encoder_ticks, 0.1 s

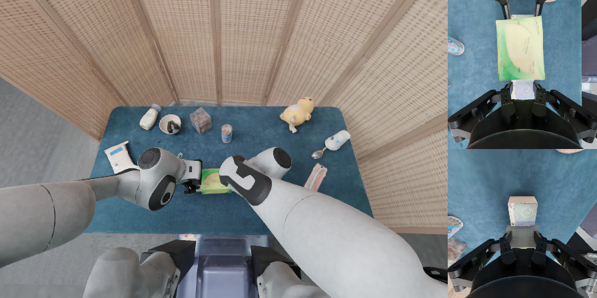R joints 24 3 0 -151 53 153 17, 385 -43 100, -3 39 -92, -100 -7 0, 53. L joints 92 17 -99 -162 8 163 26, 371 123 104, 3 -26 -97, -100 -7 -2, 48. Camera 213 -18 869, 39 4 -92, 7 -100 -1
2323,2087,2049,330,2654,3784,2241,53,3091,2240,922,205,2138,3901,2347,48

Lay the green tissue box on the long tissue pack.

2309,2066,2042,318,2626,3771,2250,53,3247,2274,841,213,2193,3831,2345,54
